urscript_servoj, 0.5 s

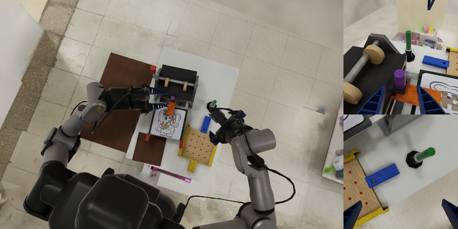R joints -62 -72 29 -97 89 -87 57, 456 -232 146, 27 31 -91, 92 -36 15, 102. L joints -28 31 -5 -113 -108 -63 -58, 457 20 137, 45 -83 -34, -88 -47 -1, 40. Camera 228 -119 1245, 16 8 -98, 41 -91 0
servoj([-1.0799, -1.2544, 0.5001, -1.6886, 1.5570, -1.5220, 0.9885]) # right
rq_move(0) # right
servoj([-0.4858, 0.5332, -0.0818, -1.9690, -1.8841, -1.1006, -1.0120]) # left
rq_move(156) # left

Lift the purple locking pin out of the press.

servoj([-1.5629, -1.2118, 1.0398, -1.5765, 1.3985, -1.5611, 0.8163]) # right
servoj([-0.5420, 0.4798, -0.1384, -1.8927, -1.9422, -1.0699, -1.0090]) # left
rq_move(168) # left
